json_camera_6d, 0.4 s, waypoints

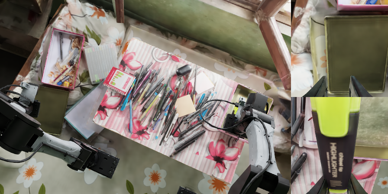R 332 123 1011, -1 21 98, 94 33 -6, 24. L -493 28 1123, -17 -17 97, 96 20 21, 27. Camera 1126, 0 -20 -98
{"right": {"position": [0.332, 0.123, 1.011], "rotation": [0.330, -0.922, 0.203, 0.944, 0.326, -0.058], "gripper": 0.024}, "left": {"position": [-0.493, 0.028, 1.123], "rotation": [0.230, -0.965, -0.129, 0.958, 0.201, 0.205], "gripper": 0.027}}

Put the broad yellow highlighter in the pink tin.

{"right": {"position": [0.433, 0.112, 1.020], "rotation": [0.412, -0.891, 0.189, 0.911, 0.403, -0.082], "gripper": 0.000}, "left": {"position": [-0.493, 0.028, 1.123], "rotation": [0.231, -0.964, -0.130, 0.958, 0.202, 0.205], "gripper": 0.028}}
